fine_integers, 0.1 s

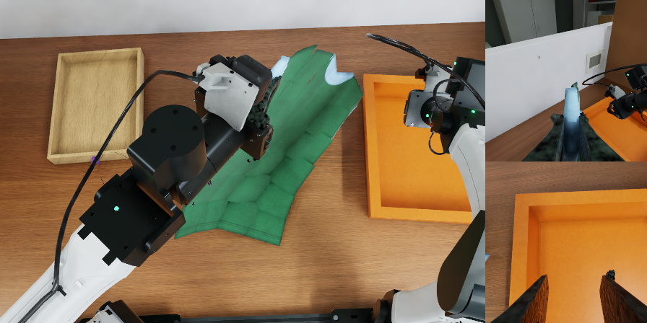R 422 -352 165, 62 -8 -78, -14 -99 -1, 34. L 305 -26 451, 76 -64 -9, -64 -77 -1, 11. Camera 15 10 903, 37 1 -93, -3 -100 -2
42174,-35154,16532,29204,-2059,10299,3430,30522,-2568,45108,19091,-6995,17466,1144

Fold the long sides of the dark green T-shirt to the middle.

42186,-35153,16529,29205,-2062,10303,3492,32297,-153,42484,19756,-5998,17906,0
